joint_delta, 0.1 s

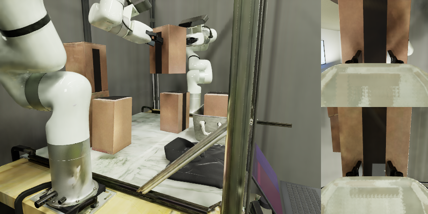R joints 21 -45 -33 -83 42 92, -36 -94 457, 37 90 -24, -92 38 0, 50. L joints 12 -33 -42 -90 33 99, 14 27 454, -38 -89 -24, 92 -39 0, 51. Camera -413 853 330, 44 -88 -19, -90 -44 0

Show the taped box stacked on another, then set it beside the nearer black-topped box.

R504536484405515585499 L521468529425535564499
